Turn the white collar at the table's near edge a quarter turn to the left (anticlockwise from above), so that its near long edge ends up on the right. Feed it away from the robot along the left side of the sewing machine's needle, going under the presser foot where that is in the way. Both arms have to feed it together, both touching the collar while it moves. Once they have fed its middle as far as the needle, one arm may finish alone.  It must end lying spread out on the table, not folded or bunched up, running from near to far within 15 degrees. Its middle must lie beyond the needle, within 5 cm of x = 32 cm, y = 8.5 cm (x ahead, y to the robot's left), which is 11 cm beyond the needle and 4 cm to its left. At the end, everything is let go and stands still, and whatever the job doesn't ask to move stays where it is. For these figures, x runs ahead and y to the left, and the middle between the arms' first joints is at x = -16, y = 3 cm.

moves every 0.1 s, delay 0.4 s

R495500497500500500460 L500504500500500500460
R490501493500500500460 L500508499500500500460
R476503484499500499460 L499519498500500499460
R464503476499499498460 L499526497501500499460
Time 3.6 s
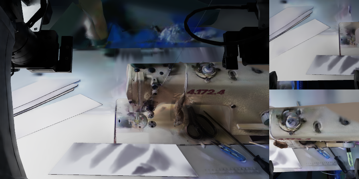C549 R559593346499587549600500501098 L457593344499587549600501501098

R450508468499498496460 L498535496501499498460
R445514463497499495468 L498539498502499497469
R445527464494499492484 L498543500503498495484
R449534469493500490500 L499544503503498493500
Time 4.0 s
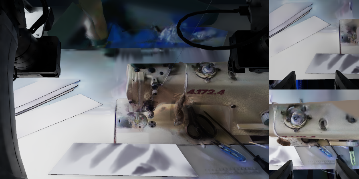C549 R554594344498588548600500504041 L457598343500589546600500501040

R456544478492501487500 L500543504503498492500
R458548484493501486500 L500542506503498491500
R462555492494499485500 L502543505503498491500
R462559497495497487500 L502544505503497490500
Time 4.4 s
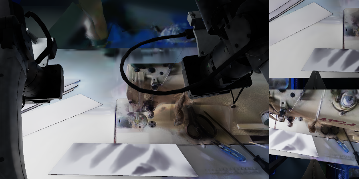C549 R531600333495590544598496520000 L456614339502591542600496504000

R465563503496495488500 L504544506503497490500
R466565507497494490500 L503545507503497490500
R471565510498493492500 L504544508503497491500
R475564511499494494500 L504545507502497492500
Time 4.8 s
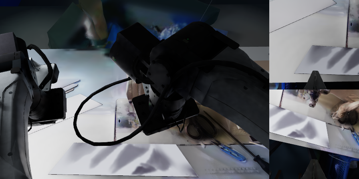C549 R515617325506595531594484531000 L456631338509592538599488507000

R481557512501495496500 L504538508503498494500
R484552512502495498500 L503533509504498496500
R489542511503495499500 L502526509504498497500
R492534511503496500500 L502521508504499497500
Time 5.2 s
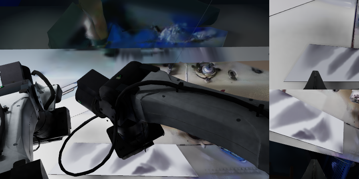C549 R505640325516596523588476540000 L458647337516592536597479511000

R495523509503497500500 L502514507503499498500
R497516508503498499500 L503510506503500498500
R499509505 L503506504
R502505504501499498500 L503504502
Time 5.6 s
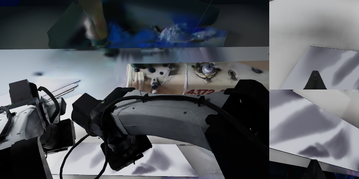C549 R501657327518596522586474544000 L458658337518592536596476512000

R505502502501499497500 L504503500
R506502501501499496500 L504503499
R506502500500499496500 L505504498
R507502500500499496500 L505504498
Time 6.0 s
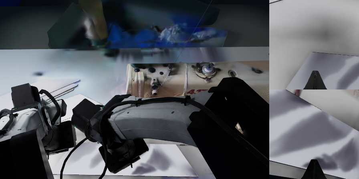C549 R499662328515596523586475544000 L458661339517591539596476512000

R507502500500499496500 L504503498
R506502499500499497500 L502502499
R504501499 L501500500
R502500499
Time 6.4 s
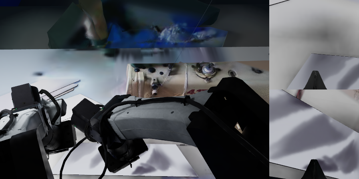C549 R499662329515596524586475545000 L458661339518590539596476512000

hold
hold
R500507502 L499508500
R499516503 L498517501
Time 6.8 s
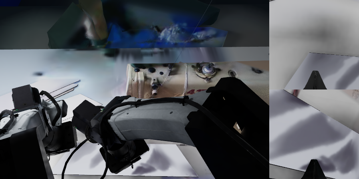C549 R500663329517595525585473545000 L459662339519590539596474512000

R498523503 L499523501
R498524504 L498522502
R497520503500501502500 L497517501501500501500
R496516502500501502500 L497515499500500502500
R495514501499501503500 L496516493496499502500
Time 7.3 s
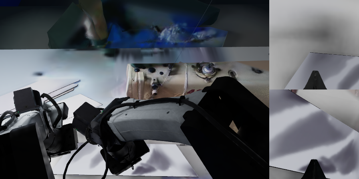C549 R501665328519595524584472546000 L459665338520591537596473512000

R494515499498501504500 L495518486492498503500
R490514502498500504500 L491517482491497503500
R486512504498499503500 L487515480490496503500
R477511511497496502500 L478513477490492501500
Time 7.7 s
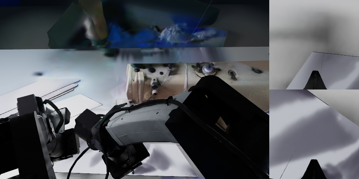C549 R501670328520595523584471547000 L460669339522590539595472512000

R469510518497493501500 L470512474489489501500
R461509526497490500500 L465511469488486500500
R459507529496487499500 L466511466487485499500
R468508522496490500500 L476511470487489500500
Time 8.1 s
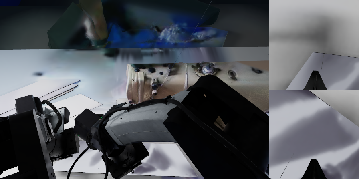C549 R501670329521595523583470547000 L459669339524588540594469512000

R472509523495489499500 L487512468486488497500
R475511526494487498500 L496512466486487494500
R475511533493485496500 L504512463485483491500
R477511536493483496500 L514511462485480489500
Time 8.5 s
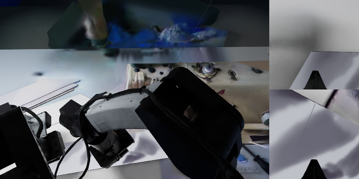C549 R492670337524594524576466556000 L450669336521588543590465527000

R485511533492483495500 L527510462485480489500
R491512530491482493500 L535510462485478488500
R497513526490482492500 L543511464484478487500
R501512525490482492500 L548511467484477487500
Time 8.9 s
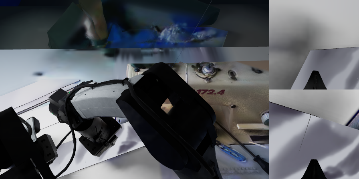C549 R485670346527593524566464566000 L447669333520588544584462538000

R506513520491482492500 L550512470484477489500
R509513517492482491500 L549513471484477490500
R508513511493486493500 L536514474485479493500
R508515508493486493500 L533513477486478494500
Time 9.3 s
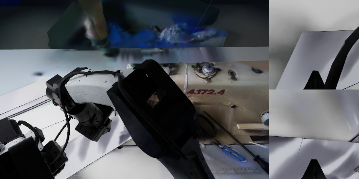C549 R482670356529593523551464578000 L456669327520588544572456554000

R510515506493486493500 L533513479486477496500
R510516505494487493500 L531513479486480498500
R511516503494487493500 L528513482487478499500
R511517502494488493500 L521512486488477500500
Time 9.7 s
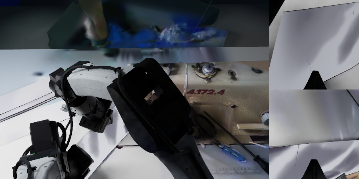C549 R483670362532591525535464587000 L471670324523588542560453564000

R512517500494489494500 L520511488490479501500
R511516499494492495500 L511511489491481502500
R509515497494494497500 L507511489491484502500
R508513496494495498500 L504510489492486503500
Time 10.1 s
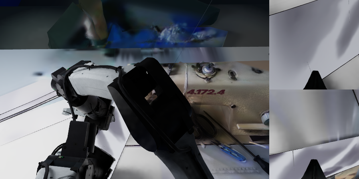C549 R485670363535590527520465592000 L485670323523588540551453572000

R508513495494496499500 L503509488492489503500
R507512495494497499500 L502508488492491503500
R506512495494498500500 L501508488492493503500
R506511495494499500500 L501508488492495503500
